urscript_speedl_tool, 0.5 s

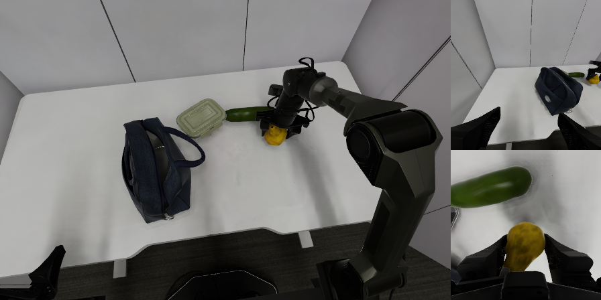R 150 634 402, -8 100 0, 99 8 -10, 64. L -327 436 49, -1 51 86, 100 3 0, 100. Camera 688, 0 88 48, 100 0 0

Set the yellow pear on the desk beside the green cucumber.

speedl(in_tool([-0.003, 0.005, 0.022, 0.01, -0.02, -0.02]), a=5) # right
rq_move(19) # right
speedl(in_tool([0.000, 0.000, 0.000, 0.00, 0.00, 0.00]), a=5) # left
rq_move(0) # left
